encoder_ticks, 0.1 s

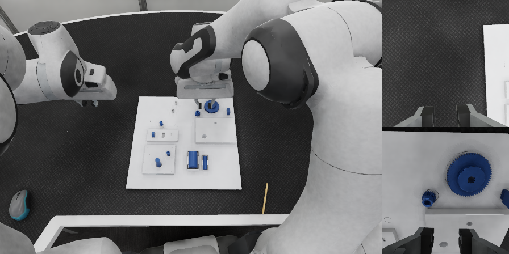R joints 10 32 3 -113 6 121 63, 505 -115 78, -42 2 -91, -15 -99 4, 25. L joints 9 8 -6 -137 2 144 55, 502 270 171, 0 0 -100, -15 -99 0, 21. Camera -11 13 809, 51 -8 -86, -14 -99 0
2161,2409,2084,764,2115,3421,2762,25,2146,2137,1977,492,2067,3691,2670,21

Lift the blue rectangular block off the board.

2111,2466,2076,855,2126,3310,2685,25,2146,2137,1977,492,2067,3691,2670,22
